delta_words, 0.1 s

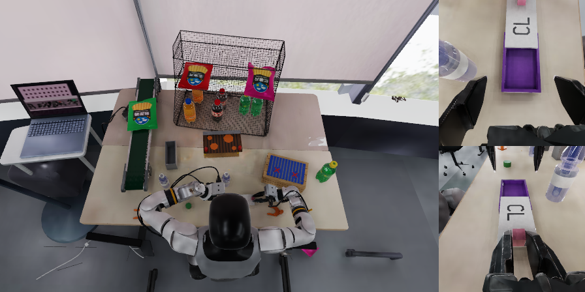R 178 1086 371, -91 42 -3, -4 -1 100, 14. L 28 1069 368, 68 73 4, 6 0 -100, 77. Camera 1126, 2 86 51, 100 -2 0

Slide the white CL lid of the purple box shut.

R right 0 tipaway 0 close 14 L right 1 down 4 near 1 tipaway 0 open 1
